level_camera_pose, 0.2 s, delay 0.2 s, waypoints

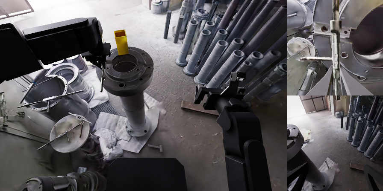R 245 384 262, -1 37 93, 100 4 -1, 99. L -177 414 386, -1 100 -3, 100 1 9, 12. Base. Camera 784, 0 86 50, 100 0 0
R561596315499537593600504499099 L456603347499600497600501509012 B500500500

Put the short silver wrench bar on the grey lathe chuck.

L459603351501600497599499514000
